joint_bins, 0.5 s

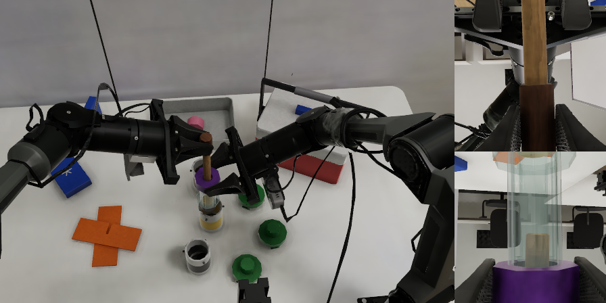R joints 25 106 -56 82 59 49, 257 18 183, -11 89 -43, -99 -14 -3, 46. L joints -20 81 -56 -71 56 -82, 256 27 301, 12 -90 -42, 99 14 0, 20. Camera -211 34 919, 58 -6 -81, -10 -99 0

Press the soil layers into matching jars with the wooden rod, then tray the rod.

128 134 129 133 128 119 0 129 131 134 124 127 137 0
